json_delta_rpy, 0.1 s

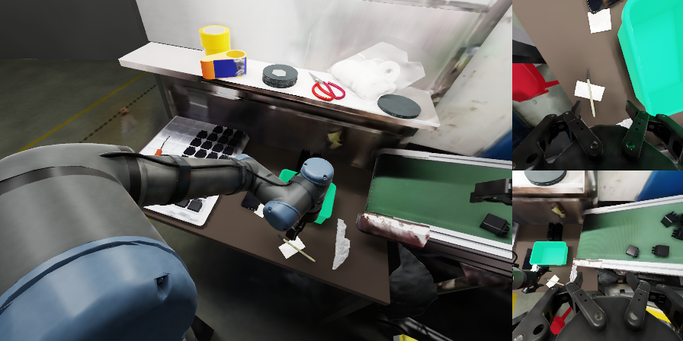R 374 -370 423, 47 -2 -88, -2 -100 2, 87. L 369 -35 89, 2 -5 -100, 91 -42 3, 88. Camera -6 20 778, 63 19 -75, 33 -94 3

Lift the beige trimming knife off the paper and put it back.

{"left": {"position": {"x": -8.1, "y": -7.7, "z": -7.9}, "rotation": {"roll": 0.6, "pitch": 0.4, "yaw": 1.2}}}
